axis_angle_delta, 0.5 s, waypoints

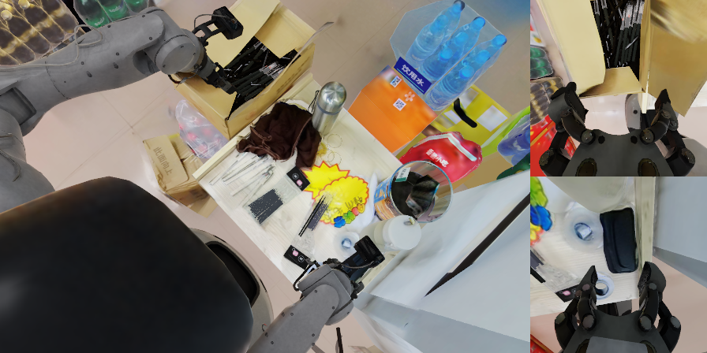R 321 -217 33, 32 -15 -93, -15 -98 10, 75. L 428 349 203, 35 -3 -94, -7 -100 0, 120. Camera 217 -46 1083, 13 15 -98, 72 -70 -1

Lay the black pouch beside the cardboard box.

right position: -0.2 0.1 -1.8; rotation: 0.60 0.40 -0.69 0.3; gripper: 7.5
left position: 0.0 0.0 0.0; rotation: 0.92 -0.31 0.23 0.1
